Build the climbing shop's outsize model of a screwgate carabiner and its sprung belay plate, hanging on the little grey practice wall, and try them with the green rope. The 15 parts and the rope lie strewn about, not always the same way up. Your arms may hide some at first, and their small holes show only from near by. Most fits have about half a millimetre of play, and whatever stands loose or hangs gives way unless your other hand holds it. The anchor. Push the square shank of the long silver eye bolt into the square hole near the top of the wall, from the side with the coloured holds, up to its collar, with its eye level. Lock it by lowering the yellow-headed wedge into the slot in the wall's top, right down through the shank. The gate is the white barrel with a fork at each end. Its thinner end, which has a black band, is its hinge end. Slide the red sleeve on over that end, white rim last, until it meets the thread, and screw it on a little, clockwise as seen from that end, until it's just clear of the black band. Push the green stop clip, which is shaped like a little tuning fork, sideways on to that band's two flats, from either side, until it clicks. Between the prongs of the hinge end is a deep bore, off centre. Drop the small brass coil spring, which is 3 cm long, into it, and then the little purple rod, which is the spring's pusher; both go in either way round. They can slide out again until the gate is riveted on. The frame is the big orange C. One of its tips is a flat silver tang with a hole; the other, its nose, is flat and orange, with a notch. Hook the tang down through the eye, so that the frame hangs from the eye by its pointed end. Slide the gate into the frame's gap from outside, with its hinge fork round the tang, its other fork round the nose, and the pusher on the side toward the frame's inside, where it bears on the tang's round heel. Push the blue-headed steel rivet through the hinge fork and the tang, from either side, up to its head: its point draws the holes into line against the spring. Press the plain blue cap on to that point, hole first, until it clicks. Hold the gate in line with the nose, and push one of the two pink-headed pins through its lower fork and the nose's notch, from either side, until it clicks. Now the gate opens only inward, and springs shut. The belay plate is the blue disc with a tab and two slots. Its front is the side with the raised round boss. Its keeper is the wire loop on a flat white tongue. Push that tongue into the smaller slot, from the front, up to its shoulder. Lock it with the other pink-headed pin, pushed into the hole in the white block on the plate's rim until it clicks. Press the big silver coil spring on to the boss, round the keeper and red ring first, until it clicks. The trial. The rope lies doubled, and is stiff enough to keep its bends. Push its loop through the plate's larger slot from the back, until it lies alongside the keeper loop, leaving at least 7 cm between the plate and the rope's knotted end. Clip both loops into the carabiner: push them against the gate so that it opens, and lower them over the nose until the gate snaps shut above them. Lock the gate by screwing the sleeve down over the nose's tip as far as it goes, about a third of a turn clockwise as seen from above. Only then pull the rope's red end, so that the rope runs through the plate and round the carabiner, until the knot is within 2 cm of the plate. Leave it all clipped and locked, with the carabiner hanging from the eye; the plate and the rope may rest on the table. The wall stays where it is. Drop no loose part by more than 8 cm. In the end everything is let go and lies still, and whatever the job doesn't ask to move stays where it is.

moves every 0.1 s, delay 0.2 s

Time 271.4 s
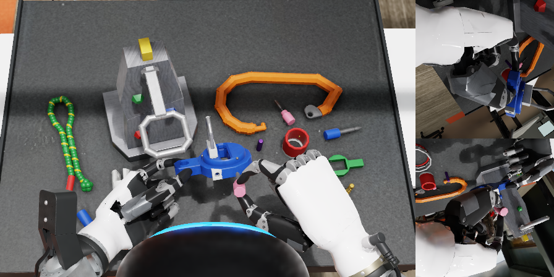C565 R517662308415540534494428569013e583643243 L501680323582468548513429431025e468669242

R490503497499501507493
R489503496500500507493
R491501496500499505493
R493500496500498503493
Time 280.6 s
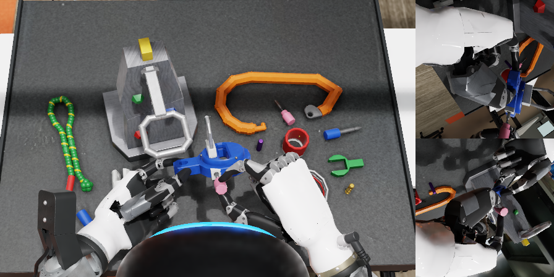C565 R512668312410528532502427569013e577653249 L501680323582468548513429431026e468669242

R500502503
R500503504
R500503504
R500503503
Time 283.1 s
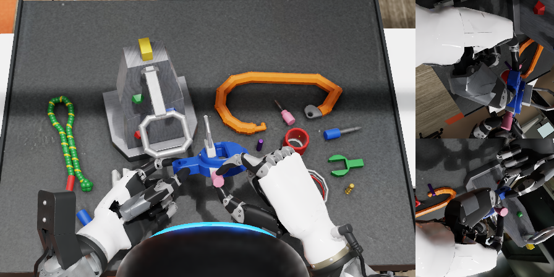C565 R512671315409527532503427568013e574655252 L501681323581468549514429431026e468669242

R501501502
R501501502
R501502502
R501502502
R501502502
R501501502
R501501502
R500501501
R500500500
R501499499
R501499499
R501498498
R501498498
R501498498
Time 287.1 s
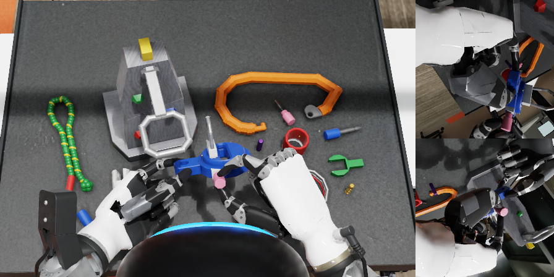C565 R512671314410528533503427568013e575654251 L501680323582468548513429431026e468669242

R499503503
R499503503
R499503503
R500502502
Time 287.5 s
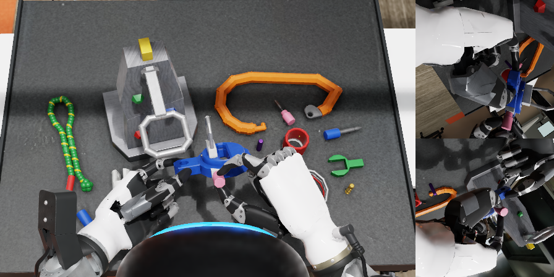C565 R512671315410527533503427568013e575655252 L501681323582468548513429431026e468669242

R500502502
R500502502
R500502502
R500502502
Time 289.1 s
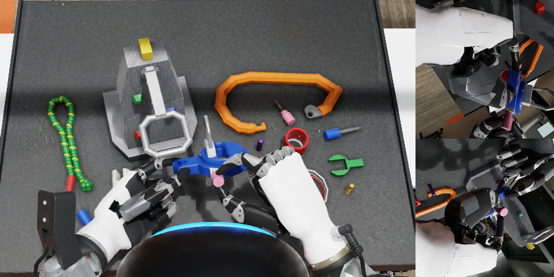C565 R512671315409527533503427568013e574655252 L501681323581468549514429431026e468669242

R501502501
R501502501
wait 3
R501500500
R501499499
R501498499
R501498498
R501498498
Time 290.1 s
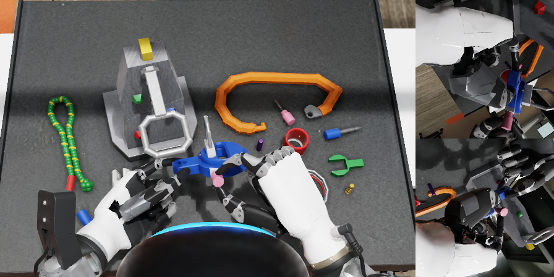C565 R512671315409527533503427568013e575655252 L501681323581468549513429431026e468669242

R501498498
R501498498
R501498498
hold
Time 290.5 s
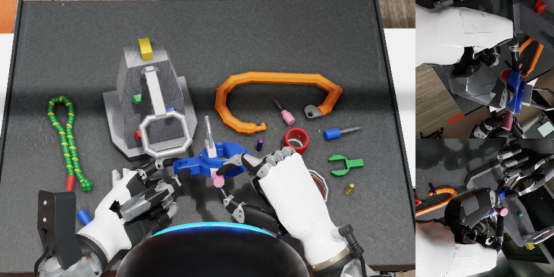C565 R512671315410528533502427568013e575654252 L501680323582468548513429431026e468669242

hold
hold
hold
hold
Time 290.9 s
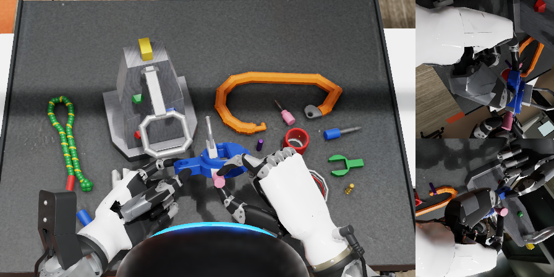C565 R512671315410528533502427568013e575654251 L501680323582468548512429431026e468669242

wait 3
R499501501
R499502502
R499502502
hold
R499501501500500500514
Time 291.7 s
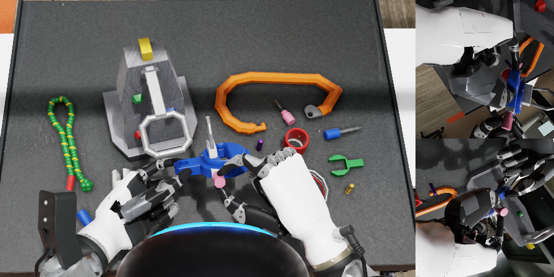C565 R512671315410528533503427568013e575654251 L501680323582468548513429431026e468669242

R499501501500500500513
R500501500500500500509
hold
hold
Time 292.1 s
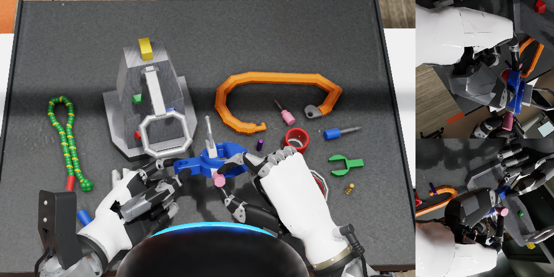C565 R512671315410527533503427568015e575655252 L501681323582468548513429431026e468669242

hold
R499501499499499500513
R498501499499499500513
R498501499499499500508
R498501499
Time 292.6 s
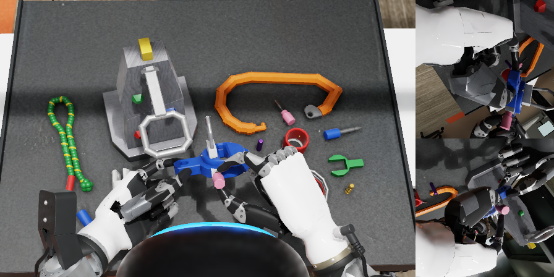C565 R512671315410527533503427568024e575654252 L501680323582468548513429431026e468669242

hold
hold
hold
hold
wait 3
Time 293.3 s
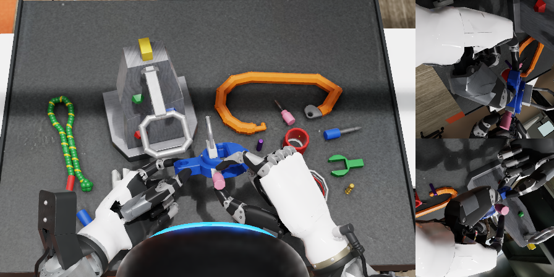C565 R512671315410528533503427569024e575654252 L501680323582468548513429431026e468669242

hold
R508497497
R515495494
R521492492501500500505
R522490493501501501505
R521498498498501494513 L494496500505502506490
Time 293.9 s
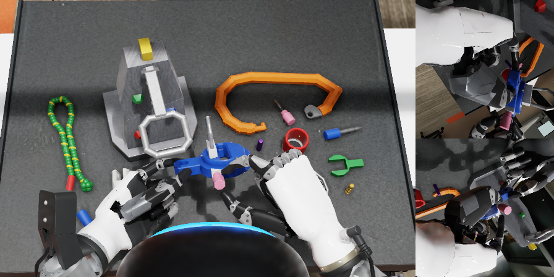C565 R516671313410529532501428569025e577652251 L501680323582468548513429431026e467669242

R519507503496501488512 L488492499510504512490
R518513507494501482517 L485490499514506516490
R518516509493501481513 L486488500516506516490
R518517509493501480517 L487490500516505516490
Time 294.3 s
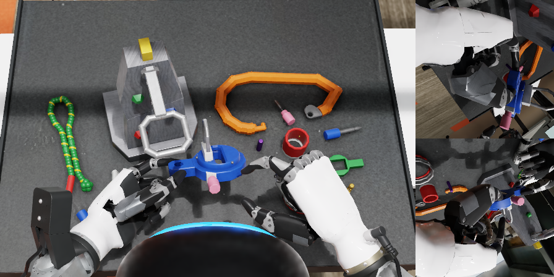C565 R522673313414541530492431572039e581646250 L498679322587474542517436425026e464668242

R518517509493501480513 L488491500516505517490
R518516510494501480517 L489492500517505517490
R519515511494501480513 L489494500516505517490
R519515511494501480517 L489495500516505517490
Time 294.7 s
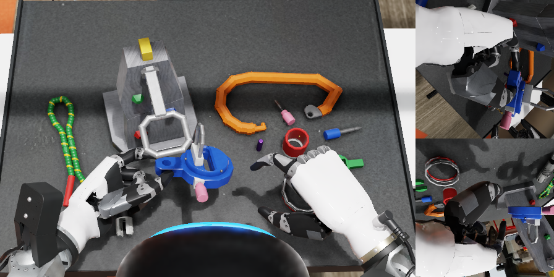C565 R527679315426563525476442578058e584641251 L494677321594485531521454414026e458667242

R520515511494501480513 L488498501515505518490
R520515511494501480517 L489499501516505518490
R520516511494501479512 L489499501516504517490
R520518509494501479512 L490500502516504517490
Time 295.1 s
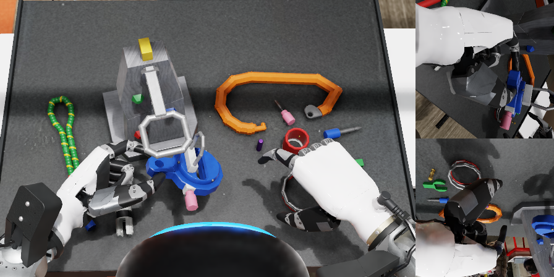C565 R533685318443580519463455581077e586638254 L492676321598499522521474406026e454665243

R521518509494500478509 L490501502516504518490
R522518509494500478506 L491503502516504518490
R522518510494500477500 L492502502517504518490
R517512507496501484500 L494501502512502512490
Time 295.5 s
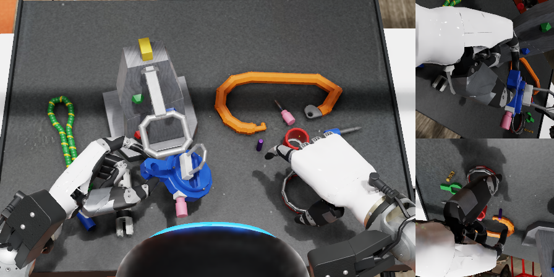C565 R537691320463592511454472584087e585637257 L490676320598515516517494402026e451664243

R516511506497501486500 L494501503511502511490
R516510507497501487500 L494501503510502511490
R515509509498500486500 L493502504510502512490
R514507507499501490500 L494500504508500508490
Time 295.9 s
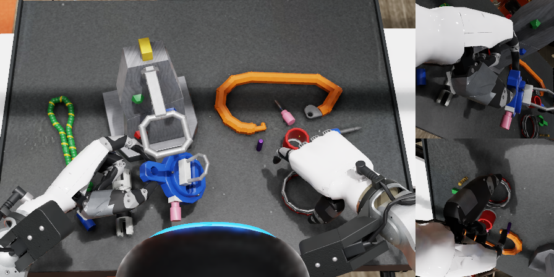C565 R541695321479598504449485585087e585637261 L490677319596526513511509401026e450663243

R514506507499501491500 L494501504507499506490
R513504508500501492500 L495501504506499506490
R512504509500501491500 L495502504506500507490
R513505508500501491500 L495502504507500507490
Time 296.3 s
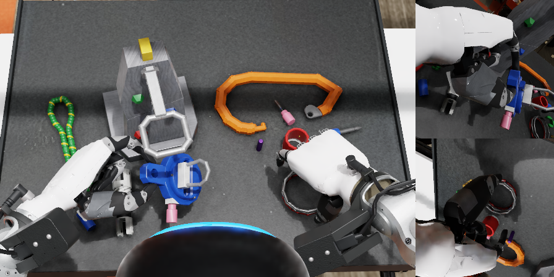C565 R543698322488599501447493585087e583638263 L490678319594533512507517402026e449663243

R512504509500501491500 L495502504507500507490
R512503508500502491500 L495501504507500506490
R510501507501502494500 L495500505505499504490
R509499507502502496500 L494499505503498502490
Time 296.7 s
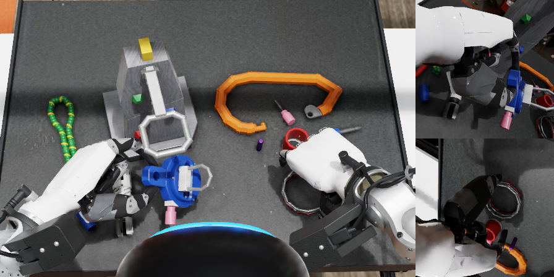C565 R545701323497600498447500585087e583639265 L491680319592539512503522403026e449663244

R507497507502501498500 L494498505502498502490
R506497507502501498500 L494497505502498501490
R506497507 L494497505502498501490
R506497507 L494497505502498501490
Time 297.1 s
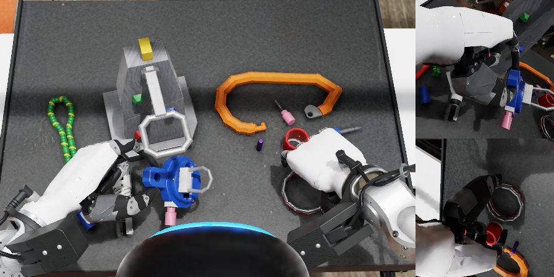C565 R546701323499600497447501585087e582639266 L491680319591540512502524403026e449663244

R506497507502501498500 L494497505502498501490
R505496507502501498500 L494497505502498501490
R505496507503501499500 L494497505502497501490
R505496507503501499500 L494497505502498501490
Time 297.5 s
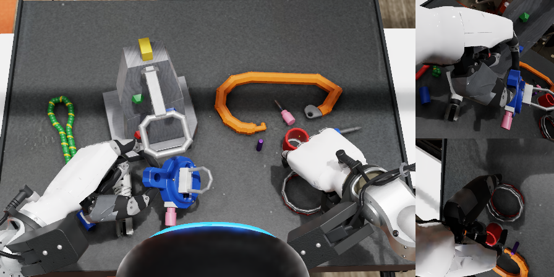C565 R546701323499600497447502585087e582639266 L491680319591540512502524403026e449663244

R505496507503501499500 L494497505
R506497506 L495497504
R506497506 L495498504
R506497506 L495498504
